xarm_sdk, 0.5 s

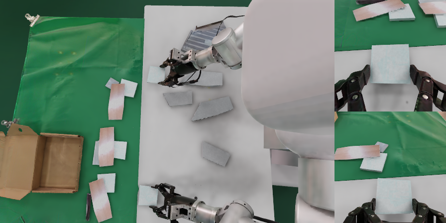R 337 -235 47, 62 2 -79, 0 -100 -2, 76. L 322 303 29, 71 0 -71, 0 -100 0, 73. Camera 279 105 990, 2 -18 -98, -100 -9 0
right.set_servo_cartesian([336.9, -234.9, 46.8, -178.3, -38.2, -1.1])
right.set_gripper_position(544)
left.set_servo_cartesian([322.2, 302.7, 29.3, 180.0, -45.0, 0.1])
left.set_gripper_position(518)

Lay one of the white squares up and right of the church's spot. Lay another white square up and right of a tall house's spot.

right.set_servo_cartesian([312.4, -262.5, 10.9, -179.9, -37.1, 0.4])
right.set_gripper_position(690)
left.set_servo_cartesian([314.7, 302.2, 13.1, 180.2, -44.3, -0.2])
left.set_gripper_position(688)
